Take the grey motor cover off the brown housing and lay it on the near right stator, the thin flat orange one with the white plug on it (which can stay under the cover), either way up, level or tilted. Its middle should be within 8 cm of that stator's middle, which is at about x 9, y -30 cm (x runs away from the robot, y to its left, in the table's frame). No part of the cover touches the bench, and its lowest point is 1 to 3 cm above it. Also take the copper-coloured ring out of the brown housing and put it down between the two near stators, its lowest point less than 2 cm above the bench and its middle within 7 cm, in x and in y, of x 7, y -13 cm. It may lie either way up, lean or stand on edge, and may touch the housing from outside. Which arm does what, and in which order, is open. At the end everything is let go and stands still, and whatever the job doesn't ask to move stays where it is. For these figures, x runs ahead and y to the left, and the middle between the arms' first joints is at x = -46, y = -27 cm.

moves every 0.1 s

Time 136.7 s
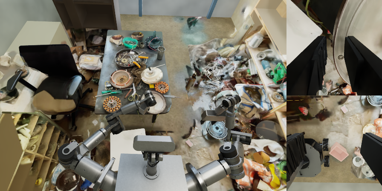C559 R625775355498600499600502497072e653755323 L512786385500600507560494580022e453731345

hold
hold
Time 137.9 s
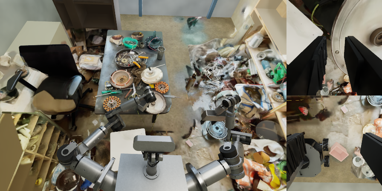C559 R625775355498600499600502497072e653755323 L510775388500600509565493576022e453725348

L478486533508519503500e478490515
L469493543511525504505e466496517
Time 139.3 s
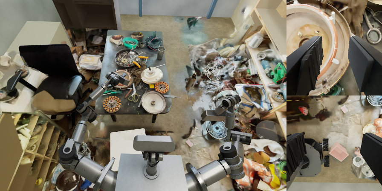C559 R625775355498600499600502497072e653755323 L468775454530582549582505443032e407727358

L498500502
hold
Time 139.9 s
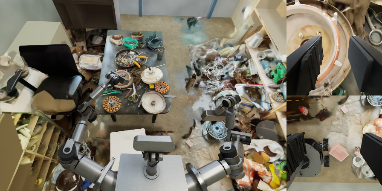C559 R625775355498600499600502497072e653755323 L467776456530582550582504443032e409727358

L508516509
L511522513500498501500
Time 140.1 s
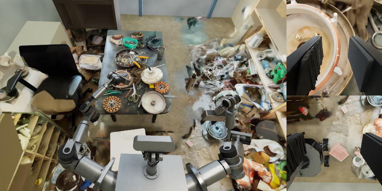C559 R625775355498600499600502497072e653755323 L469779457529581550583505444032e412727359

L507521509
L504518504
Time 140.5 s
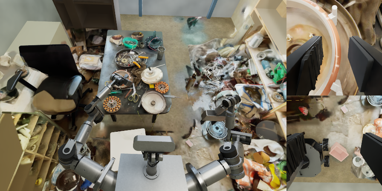C559 R625775355498600499600502497072e653755323 L471787460528582551583506445032e419727358

L501506501500500500468
L501502500500500501468
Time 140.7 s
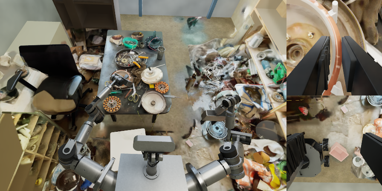C559 R625775355498600499600502497072e653755323 L471788460527582551583506445014e420727358

L500500499500500500487
L500500500500500500487
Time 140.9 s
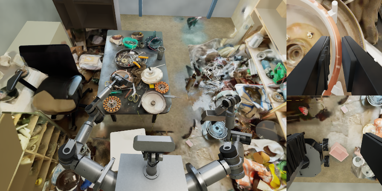C559 R625775355498600499600502497072e653755323 L471788460527582550583506445014e420728358

L500500501500500500487
L500494500
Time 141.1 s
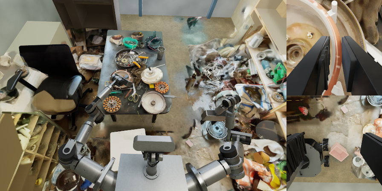C559 R625775355498600499600502497072e653755323 L471788460527582550583506445014e420727358

L500489500
L500480500
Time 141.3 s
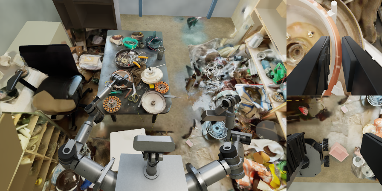C559 R625775355498600499600502497072e653755323 L471787460527583549584505446014e420727358

L500472501
L500477502
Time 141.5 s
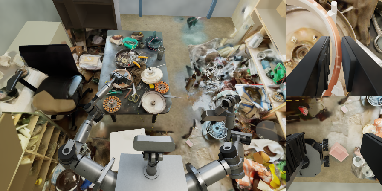C559 R625775355498600499600502497072e653755323 L471781460527583549584505446014e419724359

L500484501
L500492500
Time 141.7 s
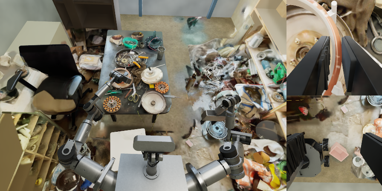C559 R625775355498600499600502497072e653755323 L471778460527583550584505446014e418723359

L500497501
hold
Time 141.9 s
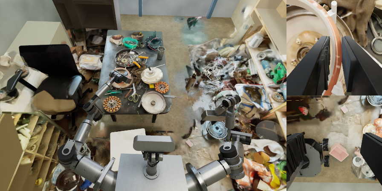C559 R625775355498600499600502497072e653755323 L471778460527582550584505446014e418723359

hold
hold
hold
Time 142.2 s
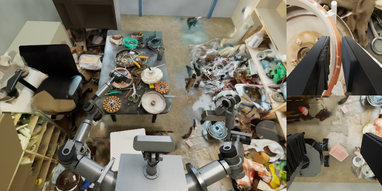C559 R625775355498600499600502497072e653755323 L471778460527582550584505446014e418723359

hold
hold
L503499494500501501490
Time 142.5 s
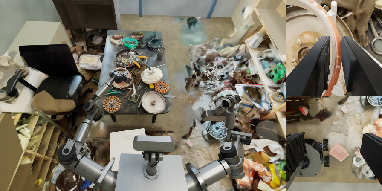C559 R625775355498600499600502497072e653755323 L471777459527582550583505445014e418723359

L506499487499503502490
L510500474498506503490
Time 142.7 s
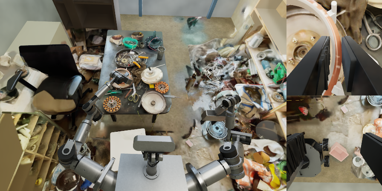C559 R625775355498600499600502497072e653755323 L473777455527583548581506442014e416724359

L514500463498507504490
L518500454497510504490
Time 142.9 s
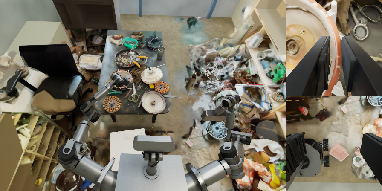C559 R625775355498600499600502497072e653755323 L476777446528585544577508437014e412727359

L520500447496511505490
L518500445497511506490
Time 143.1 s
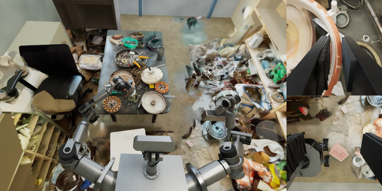C559 R625775355498600499600502497072e653755323 L480777433527588539571509430014e409729358

L516500444497511506490
L512500443497510505490
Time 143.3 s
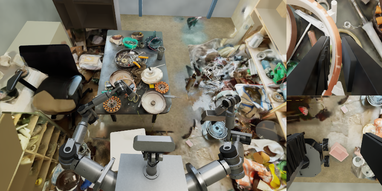C559 R625775355498600499600502497072e653755323 L483776421526590535565511424014e407730357

L511500442497511505490
L509501443497511505490
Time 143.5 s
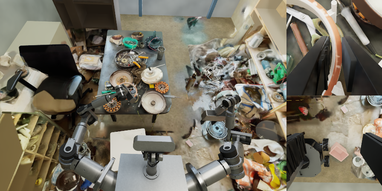C559 R625775355498600499600502497072e653755323 L485776408525592531557511419014e406732356

L507501444497510504490
L505504453497507504490
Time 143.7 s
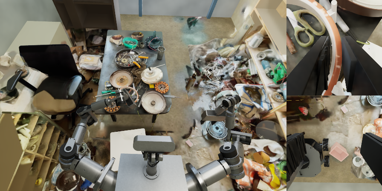C559 R625775355498600499600502497072e653755323 L486776399525593528552511416014e405733356

L504506463498506503490
L499517479499504502490
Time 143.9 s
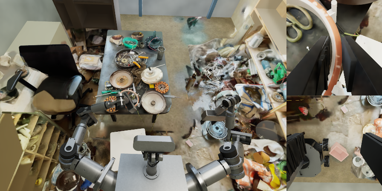C559 R625775355498600499600502497072e653755323 L486779389524594525547511413014e405735355

L495528491
L495526496e495517491
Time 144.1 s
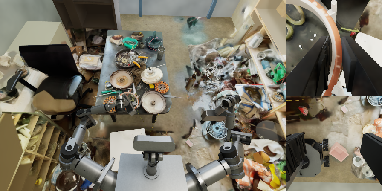C559 R625775355498600499600502497072e653755323 L485785388523594525547512412014e404738353

L497520498e497514493
L499514499
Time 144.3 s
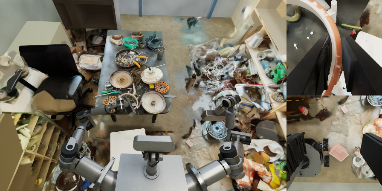C559 R625775355498600499600502497072e653755323 L485788388523594525547512412014e403740352

L499511499
L499505500
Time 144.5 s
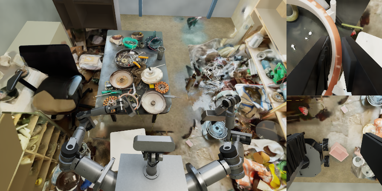C559 R625775355498600499600502497072e653755323 L485789388524594525547512412014e403741352

L499502499
hold
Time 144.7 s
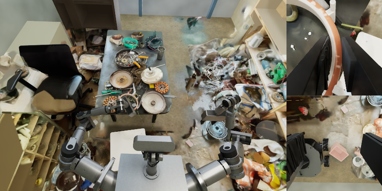C559 R625775355498600499600502497072e653755323 L485789388524594525547512412014e403741352

hold
L500501500499500500518
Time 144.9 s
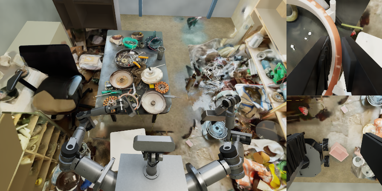C559 R625775355498600499600502497072e653755323 L485789388524594525547512412014e403741352

L500501500499500500518
L500500500500499500506
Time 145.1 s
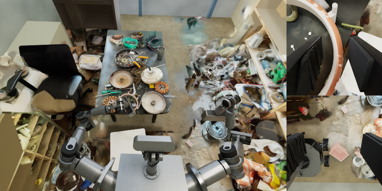C559 R625775355498600499600502497072e653755323 L485790388524594525546512412032e403741352

hold
hold
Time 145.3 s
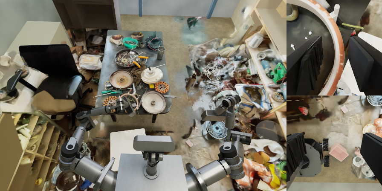C559 R625775355498600499600502497072e653755323 L485790388524594525547512413032e403741352

hold
L499493499
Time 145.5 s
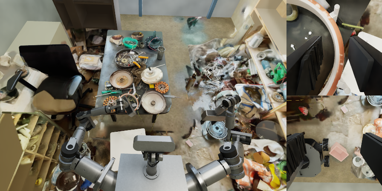C559 R625775355498600499600502497072e653755323 L485789388523594525547512412032e403741352

L498485498
L497471493
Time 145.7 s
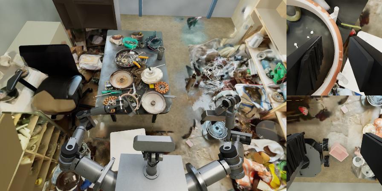C559 R625775355498600499600502497072e653755323 L484785387523594525547512412032e403739353

L496461488
L497462479501501499508
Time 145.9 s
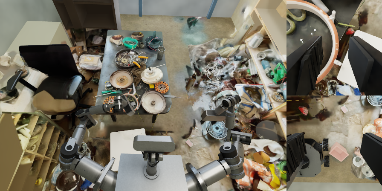C559 R625775355498600499600502497072e653755323 L483777383523594525547512412035e403737354

L498467469500500499508
L499478475500500500505
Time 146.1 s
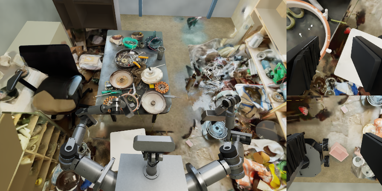C559 R625775355498600499600502497072e653755323 L482770377523594525547511412041e404735355

L500486486
L500494493
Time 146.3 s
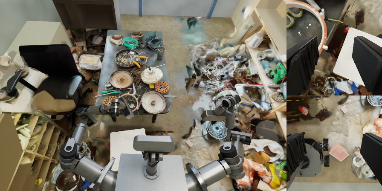C559 R625775355498600499600502497072e653755323 L482768375523594525547512412043e404734355

L501499499
L500500500
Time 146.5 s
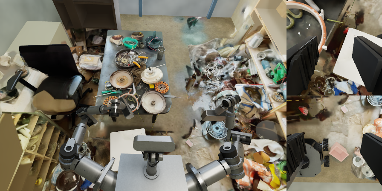C559 R625775355498600499600502497072e653755323 L482768374523594525547512412043e405734355

hold
hold
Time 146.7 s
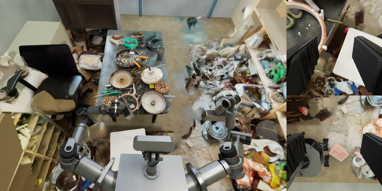C559 R625775355498600499600502497072e653755323 L482768374523594525547512412043e405734355

hold
hold
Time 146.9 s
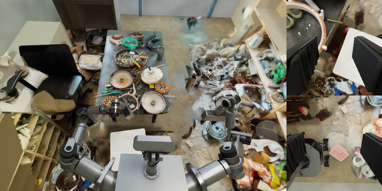C559 R625775355498600499600502497072e653755323 L482768374523594525547512412043e405734355

hold
hold
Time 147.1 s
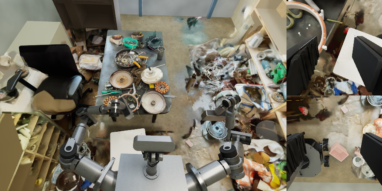C559 R625775355498600499600502497072e653755323 L482768374523594525547512412043e405734355

hold
hold
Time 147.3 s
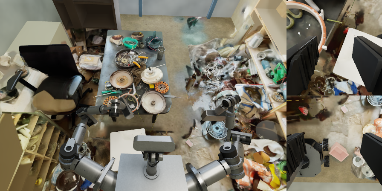C559 R625775355498600499600502497072e653755323 L482768374523594525547512412043e405734355

hold
hold
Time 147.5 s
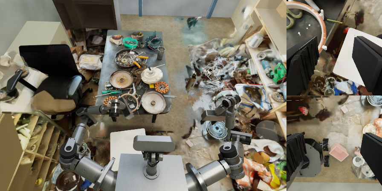C559 R625775355498600499600502497072e653755323 L482768374523594525547512412043e405734355

done
